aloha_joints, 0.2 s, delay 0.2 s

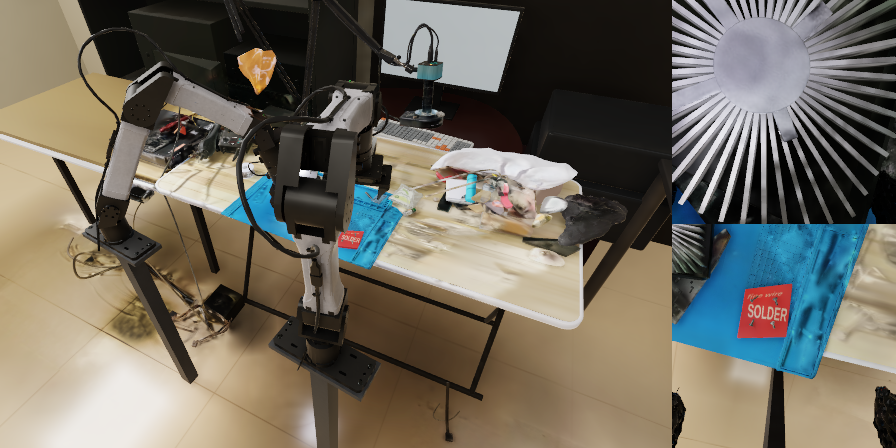R joints 17 85 79 -70 -1 -5, 289 -216 181, 22 9 -97, 37 -93 0, 94. L joints -40 121 85 -38 9 22, 332 -6 24, 10 -31 -95, -90 -44 5, 93. Camera -328 -538 702, 64 39 -66, 52 -85 0
[-0.701, 2.112, 1.486, -0.656, 0.165, 0.378, 0.99, 0.293, 1.484, 1.372, -1.221, -0.020, -0.087, 1.00]

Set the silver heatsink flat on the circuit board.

[-0.714, 2.043, 1.468, -0.572, 0.133, 0.313, 1.00, 0.293, 1.484, 1.372, -1.221, -0.020, -0.087, 1.00]
